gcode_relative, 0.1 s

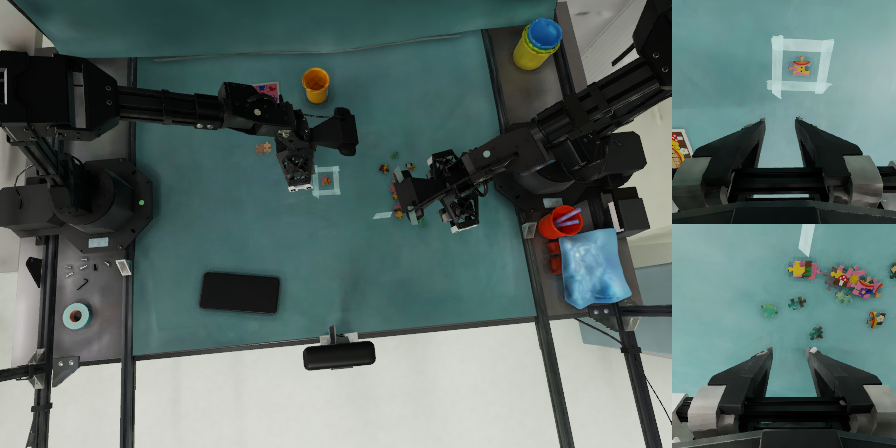R -70 -240 48, -1 3 -100, 98 18 0, 34. L 40 44 54, 0 -5 -100, -100 -3 0, 30. Camera -271 -8 861, 21 -1 -98, -10 -100 -1

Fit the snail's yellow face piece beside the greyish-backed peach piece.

T1 G91 G1 X-0.5 Y-1.5 Z0.0 A0.0 B0.0 C0.4 S32.9
T2 G91 G1 X-4.0 Y-8.7 Z-3.9 A0.4 B0.0 C-0.7 S31.0
